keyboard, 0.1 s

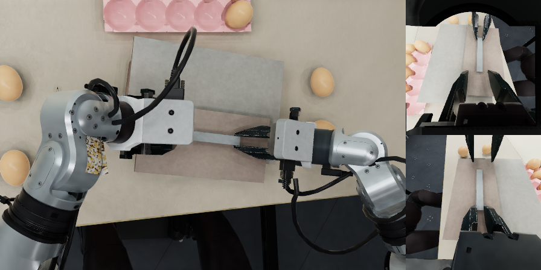R 250 606 -6, -76 65 6, 11 3 99, 14. L 139 587 11, 75 66 -6, -6 -2 -100, 38. Camera 699, 30 95 1, 95 -30 0

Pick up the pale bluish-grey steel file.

R> x14
